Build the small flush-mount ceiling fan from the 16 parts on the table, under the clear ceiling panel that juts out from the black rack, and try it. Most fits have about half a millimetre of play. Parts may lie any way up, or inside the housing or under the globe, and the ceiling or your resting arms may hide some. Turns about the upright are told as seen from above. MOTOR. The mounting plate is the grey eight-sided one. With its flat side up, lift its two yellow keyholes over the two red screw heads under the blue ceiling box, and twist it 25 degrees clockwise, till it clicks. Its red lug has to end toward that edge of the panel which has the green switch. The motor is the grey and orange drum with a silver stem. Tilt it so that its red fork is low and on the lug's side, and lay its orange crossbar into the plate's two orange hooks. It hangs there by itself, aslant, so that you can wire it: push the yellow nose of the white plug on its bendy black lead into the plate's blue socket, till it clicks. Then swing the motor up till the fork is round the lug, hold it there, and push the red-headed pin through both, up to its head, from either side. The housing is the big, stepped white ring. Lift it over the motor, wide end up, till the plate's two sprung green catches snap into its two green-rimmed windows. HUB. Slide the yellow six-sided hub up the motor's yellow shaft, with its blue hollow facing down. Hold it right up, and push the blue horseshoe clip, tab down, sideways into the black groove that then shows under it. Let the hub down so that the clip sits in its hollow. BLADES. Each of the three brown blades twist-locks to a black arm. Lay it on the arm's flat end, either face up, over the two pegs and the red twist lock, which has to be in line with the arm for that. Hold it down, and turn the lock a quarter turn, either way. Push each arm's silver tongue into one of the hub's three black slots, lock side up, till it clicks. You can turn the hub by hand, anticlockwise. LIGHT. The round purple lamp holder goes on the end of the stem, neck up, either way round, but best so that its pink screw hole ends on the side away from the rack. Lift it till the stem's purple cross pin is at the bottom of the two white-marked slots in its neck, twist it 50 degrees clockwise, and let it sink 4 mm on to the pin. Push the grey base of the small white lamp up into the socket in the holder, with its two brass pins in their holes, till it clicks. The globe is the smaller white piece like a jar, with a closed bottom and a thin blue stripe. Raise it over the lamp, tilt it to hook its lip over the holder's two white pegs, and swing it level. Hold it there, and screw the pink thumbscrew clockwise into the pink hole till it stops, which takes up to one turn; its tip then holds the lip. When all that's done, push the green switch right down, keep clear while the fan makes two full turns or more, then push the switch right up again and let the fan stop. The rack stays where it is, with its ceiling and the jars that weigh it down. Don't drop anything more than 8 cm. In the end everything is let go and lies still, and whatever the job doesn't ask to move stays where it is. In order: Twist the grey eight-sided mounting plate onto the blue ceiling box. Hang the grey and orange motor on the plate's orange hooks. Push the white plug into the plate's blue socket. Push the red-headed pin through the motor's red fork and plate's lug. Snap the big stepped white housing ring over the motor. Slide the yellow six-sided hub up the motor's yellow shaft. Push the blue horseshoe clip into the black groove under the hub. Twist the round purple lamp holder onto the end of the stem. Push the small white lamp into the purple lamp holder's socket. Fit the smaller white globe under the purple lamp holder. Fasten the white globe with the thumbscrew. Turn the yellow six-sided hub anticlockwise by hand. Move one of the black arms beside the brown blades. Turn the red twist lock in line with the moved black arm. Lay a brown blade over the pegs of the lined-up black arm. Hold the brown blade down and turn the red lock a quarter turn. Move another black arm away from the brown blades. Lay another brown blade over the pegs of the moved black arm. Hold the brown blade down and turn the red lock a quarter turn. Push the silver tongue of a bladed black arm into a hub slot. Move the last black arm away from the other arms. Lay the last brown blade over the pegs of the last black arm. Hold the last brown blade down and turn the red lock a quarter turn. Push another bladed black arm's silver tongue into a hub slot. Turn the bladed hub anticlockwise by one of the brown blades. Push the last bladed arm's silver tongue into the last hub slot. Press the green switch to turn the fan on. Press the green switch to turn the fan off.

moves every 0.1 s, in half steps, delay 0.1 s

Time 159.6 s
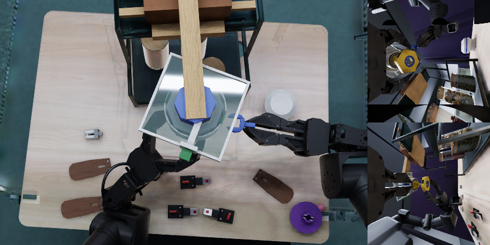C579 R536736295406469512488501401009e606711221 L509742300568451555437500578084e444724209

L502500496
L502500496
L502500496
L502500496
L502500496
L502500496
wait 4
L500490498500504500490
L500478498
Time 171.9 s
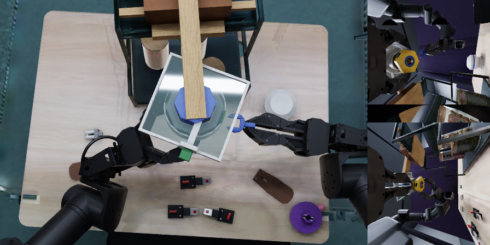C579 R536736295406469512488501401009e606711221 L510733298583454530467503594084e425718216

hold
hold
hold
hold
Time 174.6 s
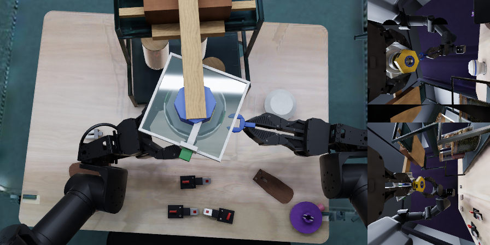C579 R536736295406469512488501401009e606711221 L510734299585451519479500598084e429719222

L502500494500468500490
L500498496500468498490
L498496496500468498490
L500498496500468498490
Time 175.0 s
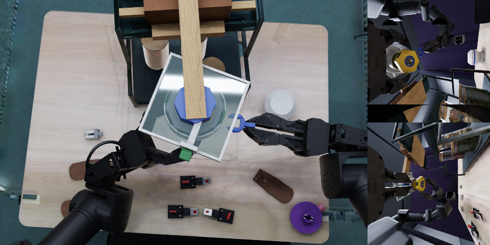C579 R536736295406469512488501401009e606711221 L510734299579451537457500590084e430720214

L496496498500468498490
L496496498500468498490
L494498498500480498490
L496498498500494498490
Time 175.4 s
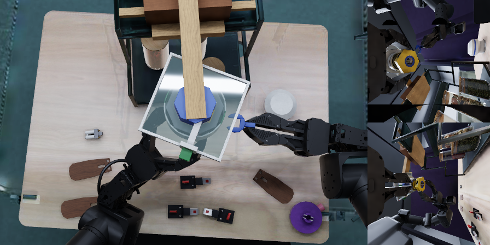C579 R536736295406469512488501401009e606711221 L510734299569451553440501580084e434722207

L496496502
hold
hold
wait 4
L498496500500496500490
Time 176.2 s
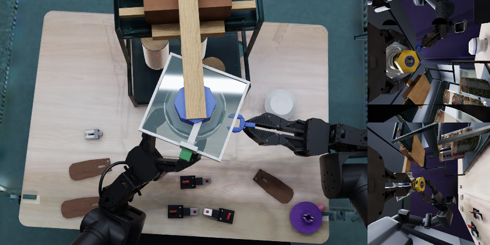C579 R536736295406469512488501401009e606711221 L510734299568450554438501579084e435722205

L500492500500494500490
L500490500500492500490
L500490500500494500490
L500490500500494500490
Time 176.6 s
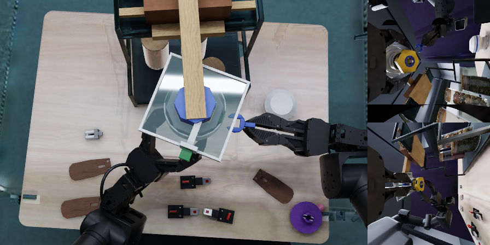C579 R536736295406469512488501401009e606711221 L510733299566451557435500576084e435722204

L500488500500492500490
L500486500500492498490
L500484498502494496490
L500482500502494498490
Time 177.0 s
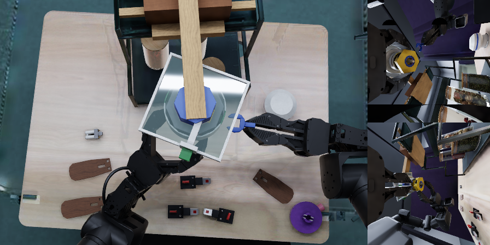C579 R536736295406469512488501401009e606711221 L509732299564452560432501573084e435722200

L500478500502492498490
L500476500504492498490
L500500500500500500490
L500500500500500500490
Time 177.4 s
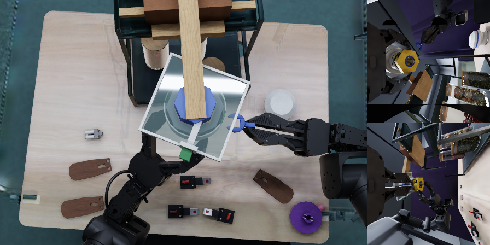C579 R536736295406469512488501401009e606711221 L509731299561452563429501570084e436722198

L500508500
hold
hold
hold
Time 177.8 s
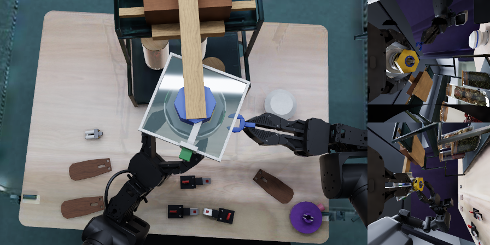C579 R536736295406469512488501401009e606711221 L509731299562453563428500570084e436722198

hold
L500496500500498500490
L500492500500496500490
L500488500502494498490
L500492500
L500492500
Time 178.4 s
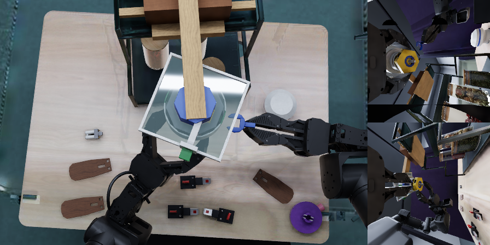C579 R536736295406469512488501401009e606711221 L509730299559452565427500568084e437722197

L498492500500496500490e492498498
L498490500500494500490
L502492498
L502488498502498498490
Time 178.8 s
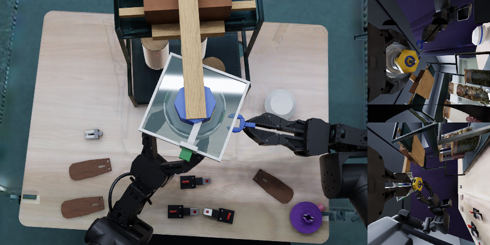C579 R536736295406469512488501401009e606711221 L509729299557452567425501566084e437721196

L500488500502496498490
L500488500502494498490
L498492500
L498494500e492498502
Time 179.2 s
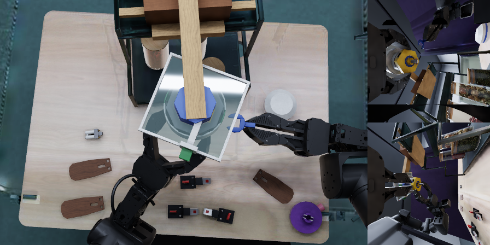C579 R536736295406469512488501401009e606711221 L509727299555451568423501563084e438721195

L500490500500496500490e490498500
L504488498502496500490
L502488498
L502490498
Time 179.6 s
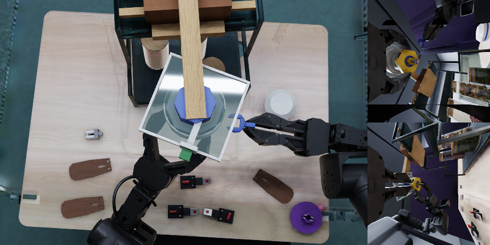C579 R536736295406469512488501401009e606712221 L509726299553452569421501561084e437721194

L500490500
L500490500
L500490500
L500490500
L500490500
L500492500
L500500500500500500490
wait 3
R486498501
R470494503
R464492502
R470494501
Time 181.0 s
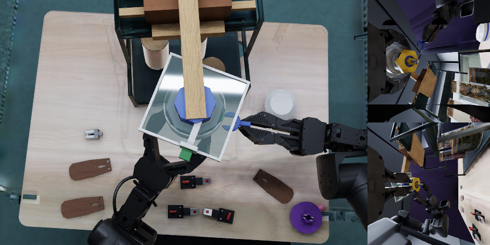C579 R533736296406469512487501401009e605712221 L509726299553451569421501561084e437721194

R476496501
R484496501
R488496501e506494508
R488498501e506494510
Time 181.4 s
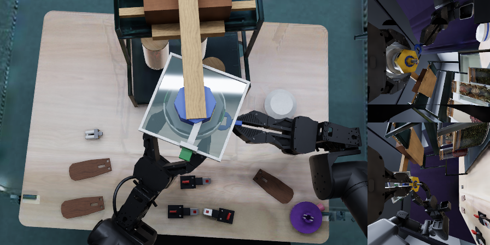C579 R529735296406469512487500401009e604712222 L509726299553451569421501561084e437721194

R488500499 Le490500508
R490498500 Le490500508
R490498500
R490498500
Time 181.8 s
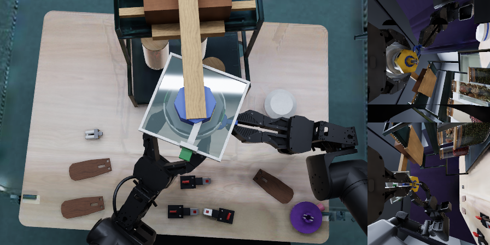C579 R527734296406469512487501401009e605711223 L509726299553452570421501561084e436721195

R490498500
R494498500
hold
hold
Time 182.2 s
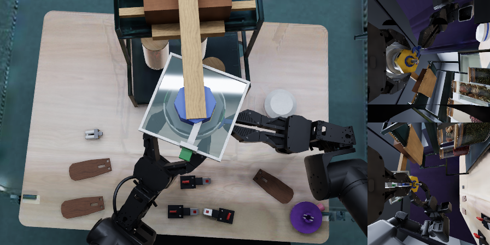C579 R526734296406469512487501401009e604712223 L509726299553452569421501561084e436721195

hold
L500500500500506500490
L500500500500512500490
L500500500500514500490
L500500500500514500490
R494500502500498502492 L500500500500514500490
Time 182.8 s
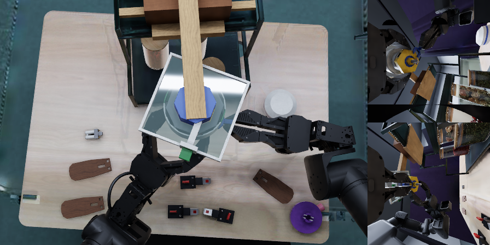C579 R525734296406469512487501401009e604712223 L509726299558451565426501567084e433720198

R492500504500496502492 L500500500502512500490
R494500506 L500502500502508500490
R500500504
R500502502
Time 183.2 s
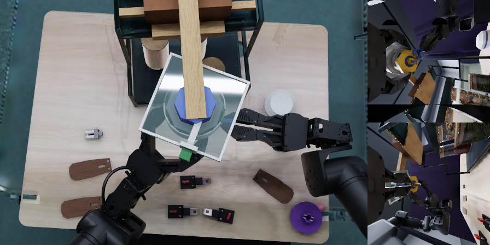C579 R524734297406468510489501401009e603712225 L509726299563451560431501572084e430720202

hold
hold
hold
hold
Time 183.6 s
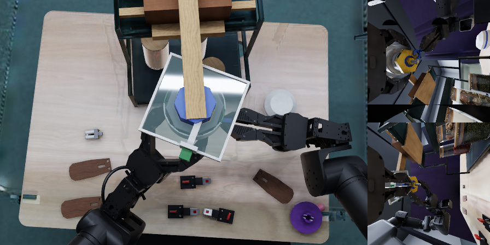C579 R524734297406468510489501401009e602712225 L509726299563451560431501573084e430720202

hold
hold
R498500498502500502492
R494498498
R494498500
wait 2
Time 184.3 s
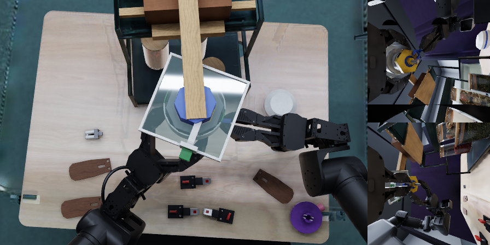C579 R523734297406467510489501401009e601712225 L509726299563451560431501573084e430720202

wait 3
R500498500
R500496500
R502494500
R502496500
R502496498
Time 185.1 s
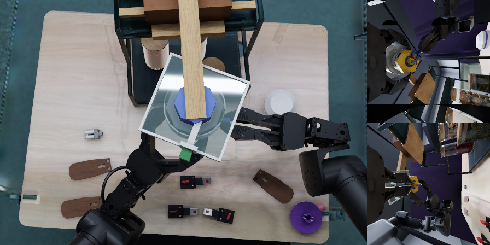C579 R523733297406467510489502401009e602712225 L509726299563451560431501573084e430720202

R500496498
R500500500
hold
hold
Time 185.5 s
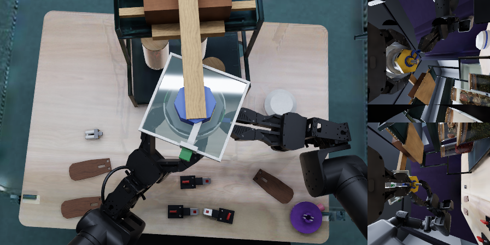C579 R523733297406467510489501401009e603712225 L509726299563451560431501573084e430720202

hold
hold
R500500500
R498502498
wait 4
R492500500
R486500501
R488500501
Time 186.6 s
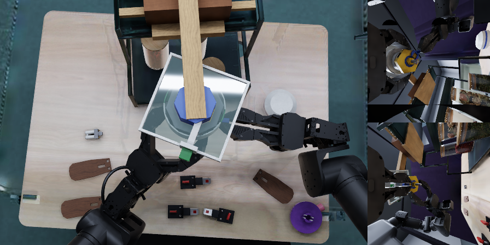C579 R522733297406467510489501401009e602712225 L509726299563451560431501573084e430720202

R488498503
R488500503
R488500501
R500500500
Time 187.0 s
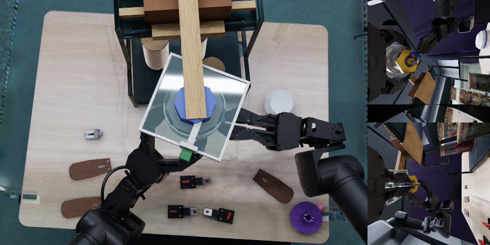C579 R520733297406467510489501401009e601712225 L509726299563451560431501572084e430720202

R500500500
hold
hold
hold
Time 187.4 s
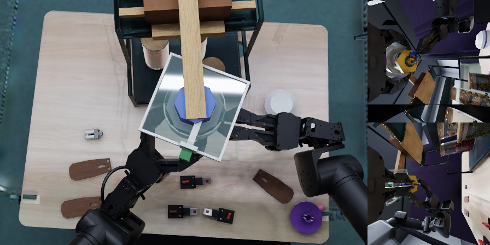C579 R520733297406467510489501401009e601712225 L509726299563451560431501572084e430720202

hold
R494500502
R488500503
R490500500
R490500500
R486500501
R488500501
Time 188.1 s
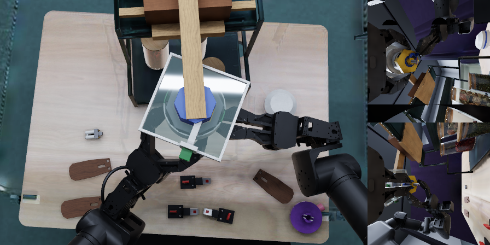C579 R518733297406467510489501401009e600713226 L509726299563451560431501573084e430720202

R488500501
R486500503
R490500502
R490500500
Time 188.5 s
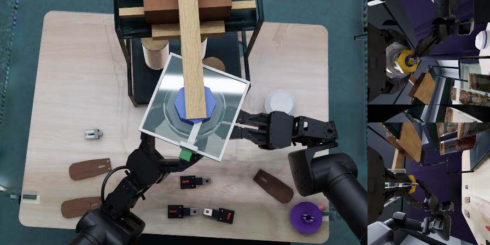C579 R516733298406467510489501401009e599713226 L509726299563451560431501573084e430720202

R488500503
R490500500
R494500500
hold
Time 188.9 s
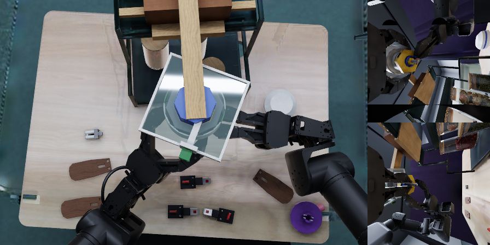C579 R514733298406467510489501401009e598713227 L509726299563451560431501573084e430720202

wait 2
R500500500 L500502500
R502500502 L500506500
L500508500
L500512500
L500510500
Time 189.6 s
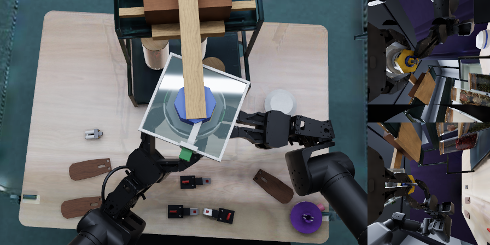C579 R514733298406467510489501401009e598713227 L509726299563450560431501573084e430720202

L500508500
L500506500
L500506500
L500506500
L500506500
L500506498
L500504498
L500504500
L500504500
L500504500
L500504500
L500504500
L500504500
L500504500
L500504498
L500504498
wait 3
R500500500500500500514 L500504500498500502509
